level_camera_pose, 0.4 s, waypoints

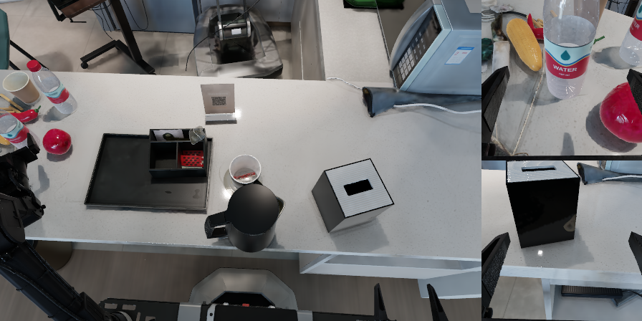R 343 691 34, 1 4 100, 100 -2 -1, 101. L -627 728 397, -52 21 83, 85 0 53, 100. Camera 855, 0 90 44, 100 0 0
R586673258501504600600498499101 L343682349448521583585500553100

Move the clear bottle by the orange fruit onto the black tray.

L338683358448521583585500553101
